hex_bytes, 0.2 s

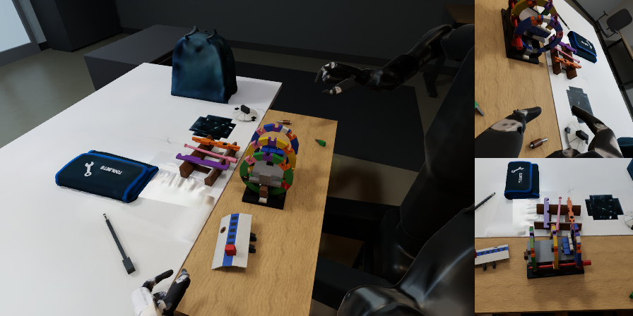R 267 387 829, -79 45 -42, -60 -69 40, 35, tips 9 89 177, 9 144 190, -6 89 119, -24 94 123, -44 99 121. L -113 496 268, 37 40 84, -88 44 17, 27, tips -13 101 176, -12 152 179, 3 103 116, 23 104 115, 41 111 118. Camera 570, 0 63 77, 100 0 0

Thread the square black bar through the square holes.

8008008008008008008258008008008008008008008008008008008008008008007DA8D17FC6DD917734A1C800800800800800800800800800800800800800800800
